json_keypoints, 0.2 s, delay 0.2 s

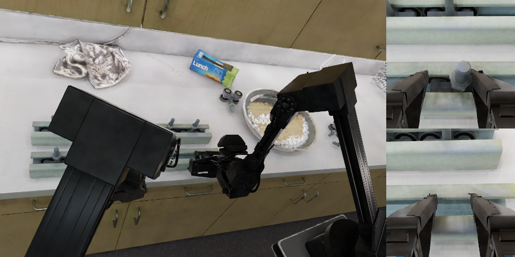R 387 -211 50, 83 -13 -54, -15 -99 0, 33. L 428 35 59, 80 -12 -58, -16 -99 -2, 40. Camera 29 193 710, 51 -46 -73, -37 -88 30
{"right": {"points": [287.0, -195.9, 114.6, 391.2, -184.8, 50.4, 383.2, -237.1, 50.2]}, "left": {"points": [331.6, 50.1, 128.9, 422.8, 5.5, 58.2, 432.7, 65.0, 59.2]}}

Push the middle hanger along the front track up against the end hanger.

{"right": {"points": [281.4, -199.9, 107.6, 382.8, -189.2, 38.9, 374.3, -242.3, 39.0]}, "left": {"points": [343.1, 121.9, 133.4, 435.6, 78.5, 63.6, 444.5, 137.8, 64.3]}}
